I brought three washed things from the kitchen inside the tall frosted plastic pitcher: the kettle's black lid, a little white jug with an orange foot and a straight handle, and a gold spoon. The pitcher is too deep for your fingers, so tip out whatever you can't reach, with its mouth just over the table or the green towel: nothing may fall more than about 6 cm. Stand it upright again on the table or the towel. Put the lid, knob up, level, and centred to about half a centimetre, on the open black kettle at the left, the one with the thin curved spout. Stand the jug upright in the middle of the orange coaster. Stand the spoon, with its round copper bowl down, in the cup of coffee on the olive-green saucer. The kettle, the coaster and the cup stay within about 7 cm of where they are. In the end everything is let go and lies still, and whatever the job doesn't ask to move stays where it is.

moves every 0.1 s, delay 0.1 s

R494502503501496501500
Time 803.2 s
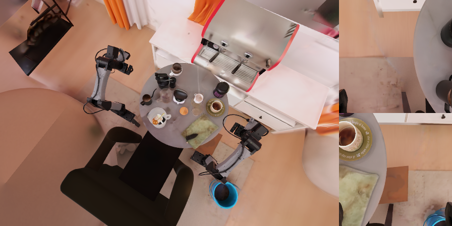C576 R611742285523588542587500451099 L418743398523587543587500451098

R487504505502491501500
R477506509504484502500
R469504513506479502500
R464502515508476502493
R462502516509474502493
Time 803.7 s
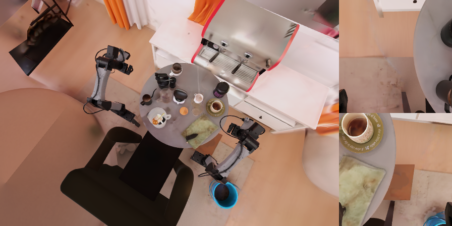C576 R607746287516589543592503461099 L418743398523587543587500451098

R461503516509473503494
R460503516509473503500
R459503516510472504500
R459503516510472504500
R459502516510472504494
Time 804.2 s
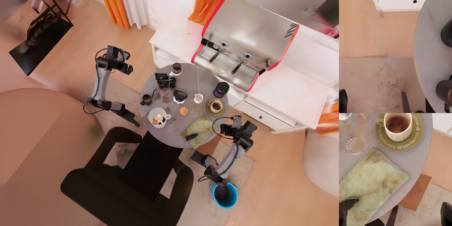C576 R592751293494586551599510495090 L418743398523587543587500451098

R458502515510472504494
R459502514510473504494
R459502514510473504500
R459502513510473505495
R459503513509473505500
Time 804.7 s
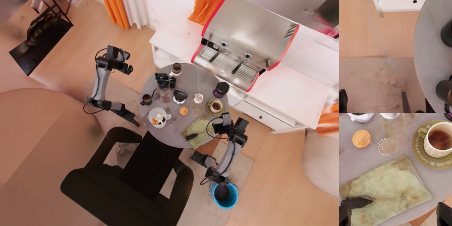C576 R577755298472581552595513530082 L418743398523587543587500451098

R460504514508473506495
R460506514508473506500
R460506514508473506500
R460505513508473506500
R460505513508473506494
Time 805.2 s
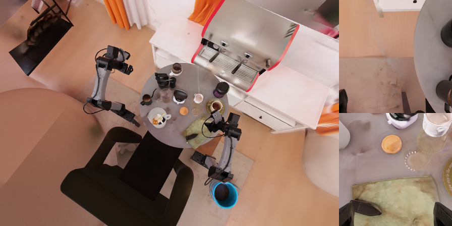C576 R563759304452576544578515561077 L418743398523587543587500451098

R461506512508473507494
R461506512508473507495
R461505512509473507500
R461503512509473507495
R461500513510473507500
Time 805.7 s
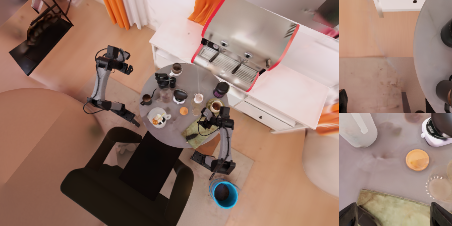C576 R548765308435571528552516584069 L418743398523587543587500451098

R462497516511474507495
R462494517512474507500
R462494516512474508500
R462495515512474508500
R462496514511474508494
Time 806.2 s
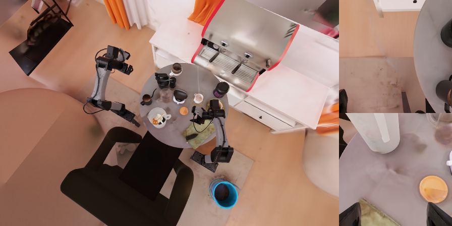C576 R536770313426566510524513596064 L418743398523587543587500451098

R462496515511473508494
R464497514511476508494
R468497513512479508500
R473495509510484508500
R477494508508488507500
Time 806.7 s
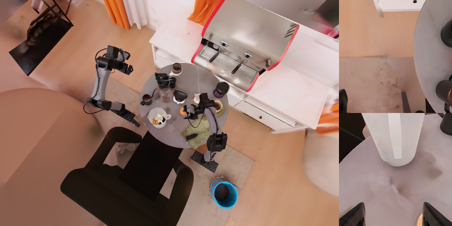C576 R521774317423562488489506599056 L418743398523587543587500451098

R480495506506492506500
R482495505504494506500
R484495505503495505500
R486494505503496505500
R486495505503497505500
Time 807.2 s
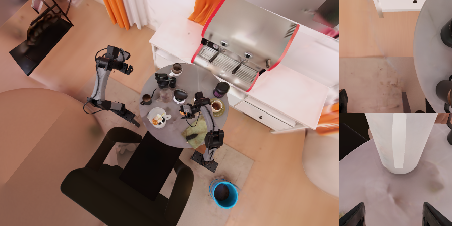C576 R516776317423561482479502598056 L418743398523587543587500451098

R486495504503498505500
R486495504502499505500
R489495503501500504500
R492496502499500504500
R494496501499500504500
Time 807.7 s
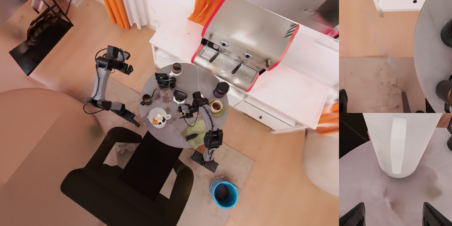C576 R513777318422560482476499597056 L418743398523587543587500451098

R495496501499500504500
R495496501499500504500
R495496501499500504500
R495496501499500504500
R495496501499500504500
R495497501499500503500
R497498501
R498498501
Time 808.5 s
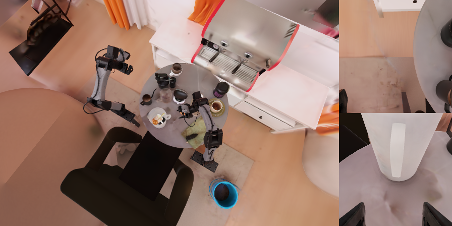C576 R512776318421558481477499597056 L418743398523587543587500451098

R498498501
R498498501
R498498502
R499498502
R499498502
R499498502
R499497502
R499497502
R499497502
R499497502
R499498502
R499497502
R499497501
R499497501
R489504500
R480510498
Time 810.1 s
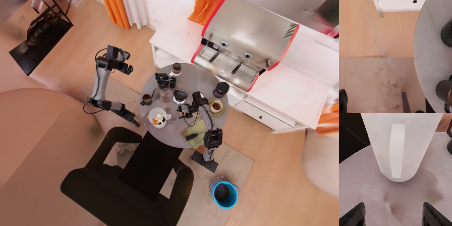C576 R511776318420558482476499597056 L418743398523587543587500451098

R474516493
R477518489495501499500
R482514490495502499500
R489510492495502499500
R492508492496502499500
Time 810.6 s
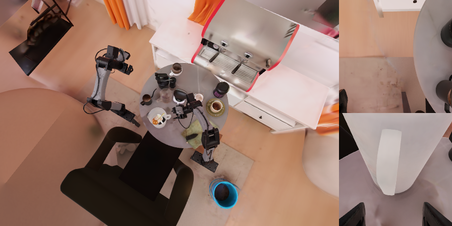C576 R502782318420557482475495597056 L418743398523587543587500451098

R492507494497502499500
R492507493497501499500
R493505493
R495506494
R497506495
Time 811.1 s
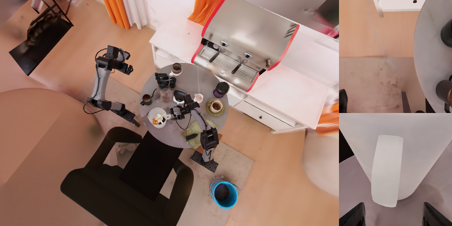C576 R497785316420557481475497597056 L418743398523587543587500451098

R497506495
R496507495
R497507495
R499505495
R501504496
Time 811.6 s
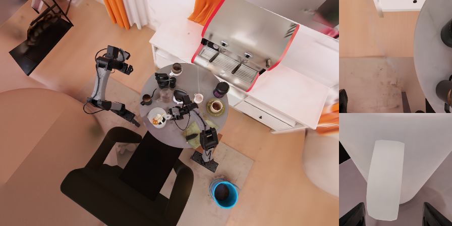C576 R495786316420557481475497597056 L418743398523587543587500451098

R502504496
R502504496
R502504496
R502503497
R502503497
R502502498
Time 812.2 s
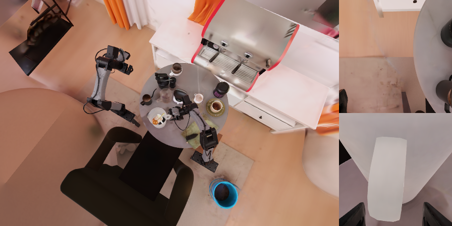C576 R495786315420557480476499597056 L418743398523587543587500451098

R501501498
R501501498
R501501498
R501501498
R501501498
R502501498
R501499499
R501498500
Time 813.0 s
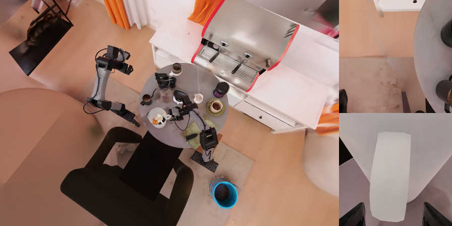C576 R495787315420557480476500597056 L418743398523587543587500451098

R501498500
R501498500
R501498500
R501498500
R501498500
R501498500
R501498500
R501497500
R500496500
R500496500
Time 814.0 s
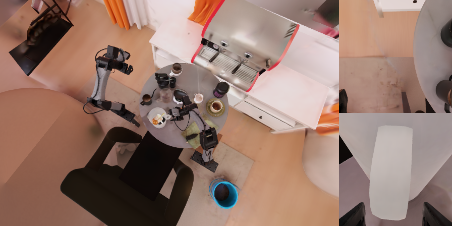C576 R496788315421557480476500597056 L418743398523587543587500451098

R500496500
R500496500501500500460
R500496500501500500460
R500496500501500500466
R500496500501500500484
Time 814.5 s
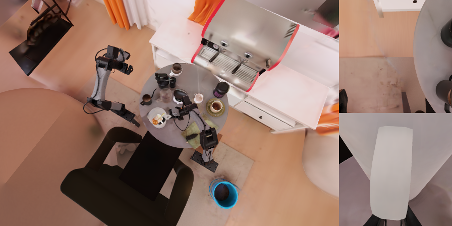C576 R496788315421558480476500597017 L418743398523587543587500451098

R500497500500500500485
R500497500500500500486
R500497500500500500486
R500497500
R500497500
R500497500
R500497500
R500497501
R500497501
R500497501
R500497501
R500497501
R500497501
R500497501
R500497501
R500497501
R499497501
R499497501
R499497501
R499497501
R499497501
R499498501
R499498501
R499498501
R499498501
R499498501
R499498501
R499498501
R499498501
R499498501
R500491500
R500484499499501501490
R499476496497503500490
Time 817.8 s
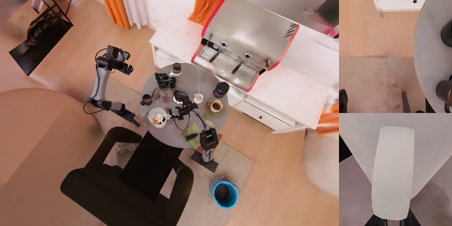C576 R496787315422559481476500597016 L418743398523587543587500451098

R497470492495505500490
R495467487491509501490
R492466483487512502490
R492469478483514502490
R492477474479516501490
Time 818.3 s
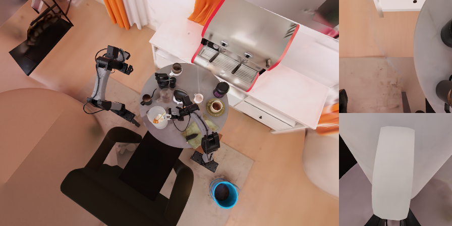C576 R497778312424563484487510599016 L418743398523587543587500451098

R493487472476517500490
R493492473475517499490
R493494474474518498490
R493494475475518498490
R493494475476518499490
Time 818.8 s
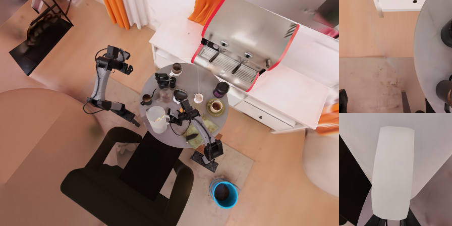C576 R495773303425564486511533594016 L418743398523587543587500451098

R493495475476518499490
R493496476476518498490
R492497477475517498490
R492499478476517498490
R492500479476518498490
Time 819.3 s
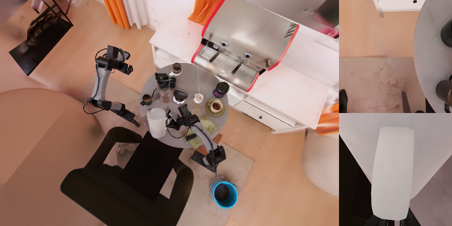C576 R492770295425565487534554577016 L418743398523587543587500451098

R492501479476518497490
R491501480476518497490
R491503481477518497490
R492504482477518497490
R492504483477518496490
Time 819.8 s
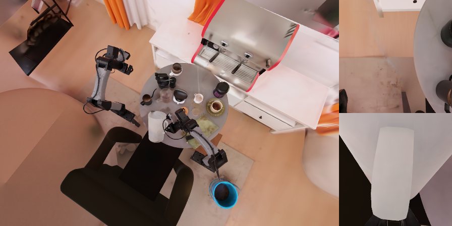C576 R489769288427567487552567553016 L418743398523587543587500451098

R492505484477518496490
R491506484478518497490
R492507485478518497490
R492509485477518496490
R493510487478517496490
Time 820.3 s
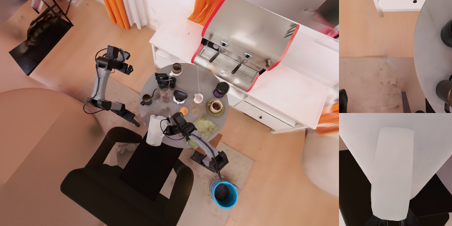C576 R486770281428568486566573517016 L418743398523587543587500451098

R495509490484513497490
R496508492486512498490
R495507492487511498490
R495507491487510498490
R496506493490507499490
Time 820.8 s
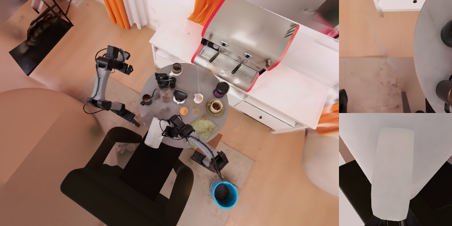C576 R484772278430570485571570490016 L418743398523587543587500451098

R496506493489508499490
R495506493488509499490
R495506492487510498490
R497506493490507499490
R498506496494504500490
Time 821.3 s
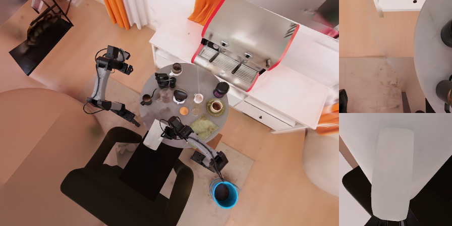C576 R482773276430570484571565472016 L418743398523587543587500451098

R499506497
R499505498
R499505497
R499505497
R499505497
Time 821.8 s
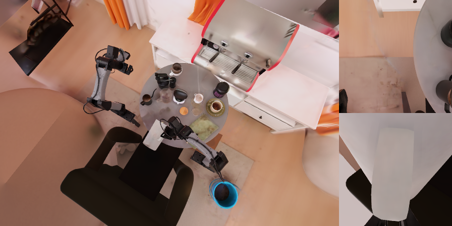C576 R482773276430570484571563467016 L418743398523587543587500451098

R499505497
R499505497
R500503497
R499501497
R499499498
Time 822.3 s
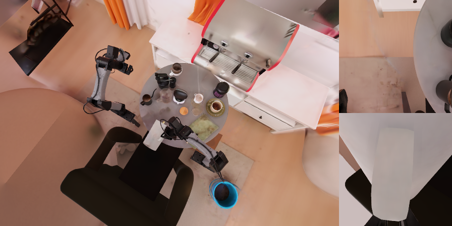C576 R482774276430570484571562467016 L418743398523587543587500451098

R499499498
R499499498
R499499498
R499498498
R499498498
R499499498
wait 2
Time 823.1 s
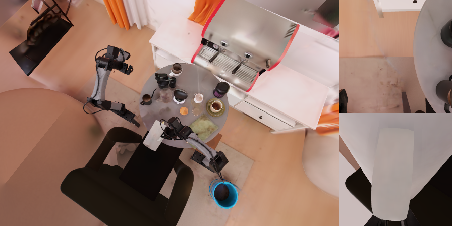C576 R482774275430569483570563468016 L418743398523587543587500451098

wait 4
R499499500495503500490
R499499500489506499490
R502498504485507501490
R504498508482507503490
R507499513482505504490
R509502515483503504490
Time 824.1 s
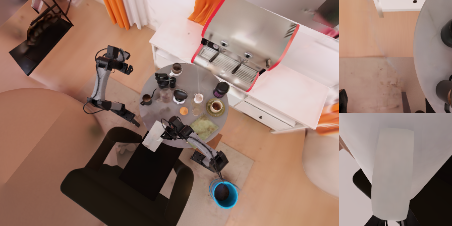C576 R482772275427565479567562459016 L418743398523587543587500451098

R507503513485502504490
R503500512488500505490
R502497510490499505490
R501498510491499504490
R501496512493500505490
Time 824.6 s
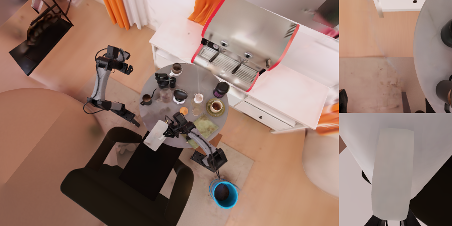C576 R486773278424558472563558449016 L418743398523587543587500451098

R500493513493500505490
R501493513493500505490
R500494513492500505490
R501495513492500505490
R501495513492499505490
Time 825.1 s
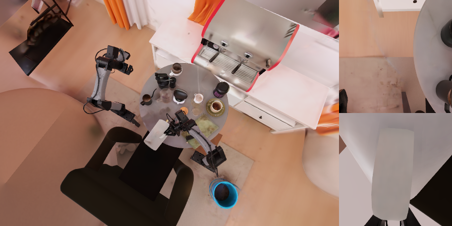C576 R487772281421553469560557445016 L418743398523587543587500451098

R502495513492499505490
R502494514492499506490
R503494516491500507490
R503494517490500508490
R501494513490500509490
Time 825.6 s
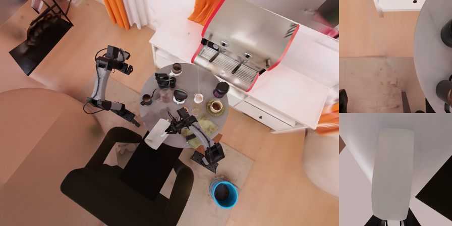C576 R490772284419547464559555440016 L418743398523587543587500451098

R499493509490500509490
R493492500489500509490
R489492493489500508490
R486495486488500506490
R488498477486500503490
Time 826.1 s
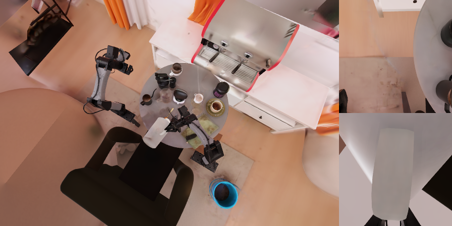C576 R488769286415536462552559439016 L418743398523587543587500451098

R489498476485500500490
R495499484486501498490
R496502488487502497490
R497505490489502497490
R496505489489502496490
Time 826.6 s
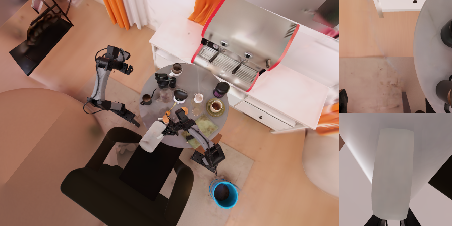C576 R483767279413529460550559436016 L418743398523587543587500451098

R497505489489501496490
R497505491490501496490
R497506492491501497490
R497505492492501497490
R499506493492501496490
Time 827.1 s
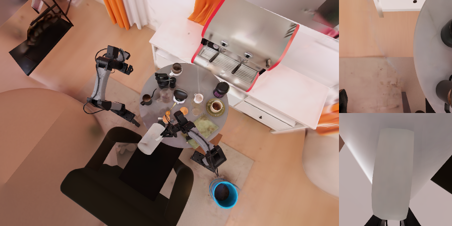C576 R481766276413527459549557434016 L418743398523587543587500451098

R500506496492502496490
R500507499494502497490
R501507499494501496490
R501508499494501496490
R501508499495501496490
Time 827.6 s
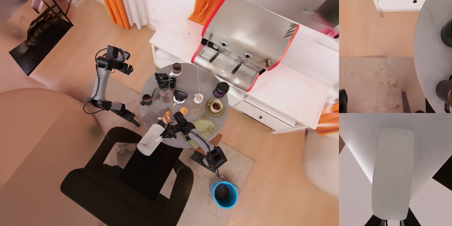C576 R481766275413526458549555432016 L418743398523587543587500451098

R501507500495501497490
R501507500495501497490
R501507499495501497490
R501507499495501497490
R501507500495501496490
R501507500496501497490
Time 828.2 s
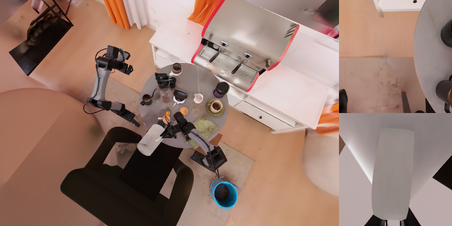C576 R481766275413526458549555432016 L418743398523587543587500451098

R501507500496501497490
R501507500496501497490
R501507500496501497490
R501507500496501497490
R501507500496501497490
R501507500496501497490
R500506500497501497490
R500505500497500498490
R500505501498500498490
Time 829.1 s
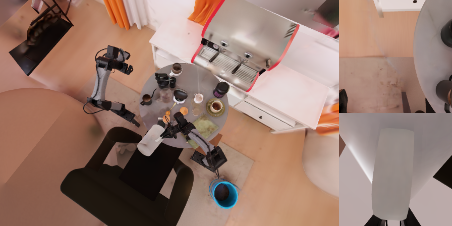C576 R481766274413526458549553431016 L418743398523587543587500451098

R500505501
R500504501
R500504501
R499504501
R499504501
R497494498501500497490
R494484494502501496490
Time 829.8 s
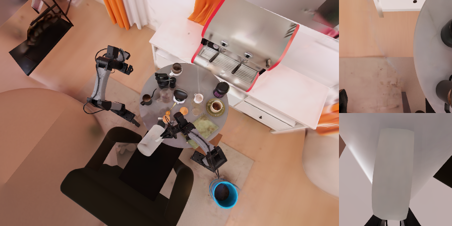C576 R481767274413527457550551430016 L418743398523587543587500451098

R491469491508501495490
R490453493513502495490
R496453498517503493490
R502462502519504490490
R513478509522505487490
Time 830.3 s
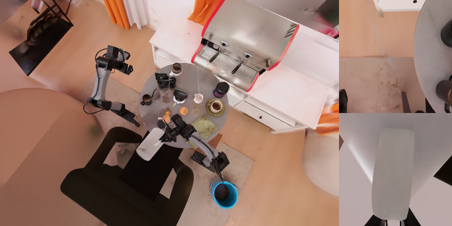C576 R480756267418537457556548433016 L418743398523587543587500451098

R520488514524505486490
R526495518527505485490
R529497520528504484490
R532498522528504483490
R534499524528504482490
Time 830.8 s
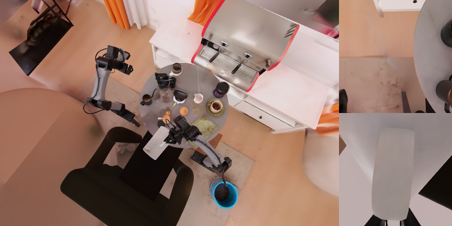C576 R488752265426559467564547440016 L418743398523587543587500451098

R536501524527505481490
R537502524527505480490
R539503524526505480490
R540504524526505479490
R541505524526506478490
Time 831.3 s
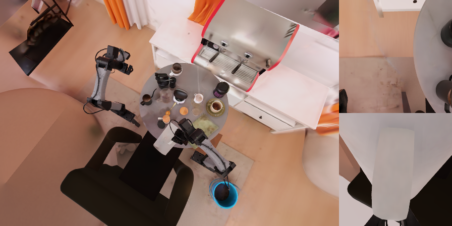C576 R503754268443581488574545451016 L418743398523587543587500451098

R542506523526506478490
R544509522525506476490
R546513520523506474490
R547517519521507473490
R548517520522507472490
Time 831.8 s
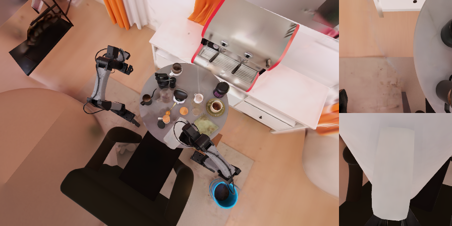C576 R514755272457590511580543458016 L418743398523587543587500451098

R549516520522507472490
R550514521523507472490
R550513522524508472490
R550511523524508472490
R550509524525508472490
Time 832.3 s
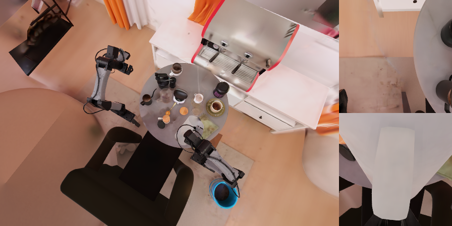C576 R530763273483593533588529463016 L418743398523587543587500451098

R550509524526508471490
R551509524526508471490
R551507523526508470490
R553508522526509469490
R551506522526509469490
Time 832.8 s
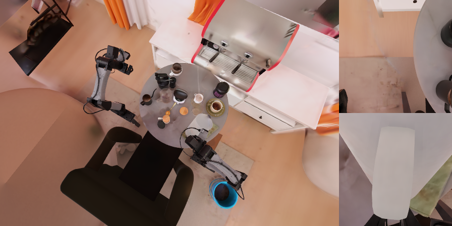C576 R544771277506584554592517464016 L418743398523587543587500451098

R550505521526508471490
R546504519524508472490
R538498515519507476490
R532497513516507478490
R526497512514506481490
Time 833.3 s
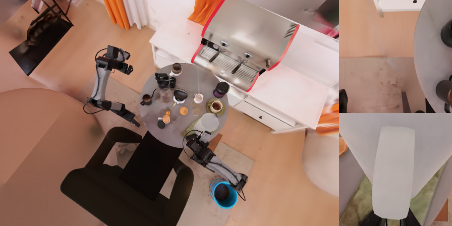C576 R555779280522570568593507463016 L418743398523587543587500451098

R525499510513506482490
R523496509511506484490
R520497508509506486490
R518497507508506487490
R517499506507506488490
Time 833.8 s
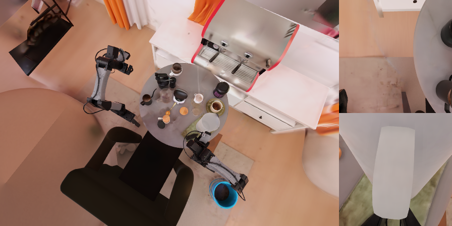C576 R558783282527563573593504463016 L418743398523587543587500451098

R516500505506506488490
R515500504505505489490
R515500504504505490490
R514500503504505490490
R514500503503505491490
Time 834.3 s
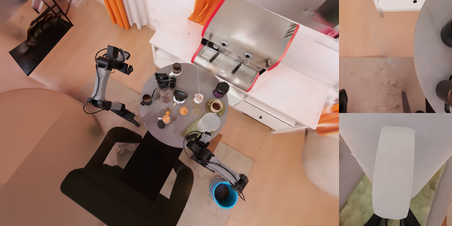C576 R558784282528560575593503462016 L418743398523587543587500451098

R513499503503505491490
R513499502503505491490
R513499502503505491490
R513499502503505491490
R513499502503505491490
R513498502503505491490
R513498502503505491490
R511498502503504493490
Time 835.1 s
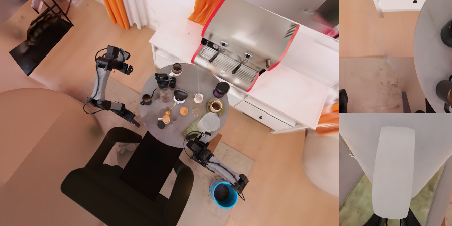C576 R559785283530559575592502462016 L418743398523587543587500451098

R511497502503504493490
R510497502503504493490
R510497502503504493490
R510497502503504493490
R510497502503504493490
R510497502503504493490
R510497502503504494490
R509496502503504495490
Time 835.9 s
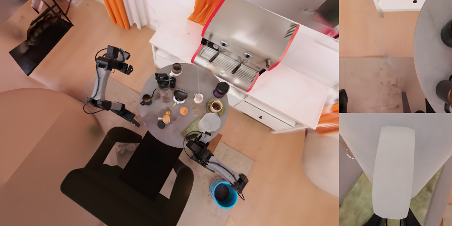C576 R560785283532558575592500461016 L418743398523587543587500451098

R507495502503503496490
R507495502503503496490
R506494502503503497490
R506494502503503497490
R506494502503503497490
R506494502503502497490
